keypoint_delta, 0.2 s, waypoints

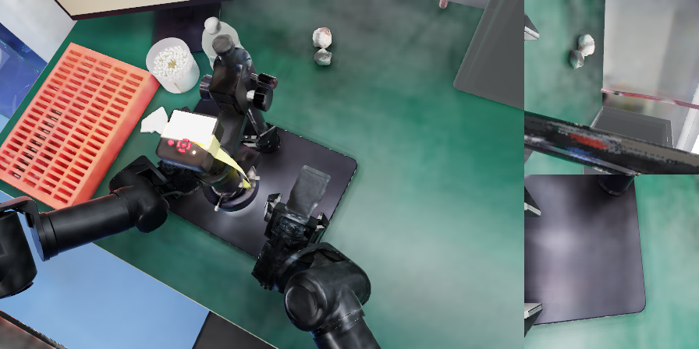R -85 817 210, 7 84 55, 88 21 -43, 81. L -147 785 402, 80 12 58, 59 -18 -78, 87. Camera 850, -18 93 33, 98 19 0

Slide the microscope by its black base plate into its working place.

R495500506503501498495499502 L480496519494500517490496503
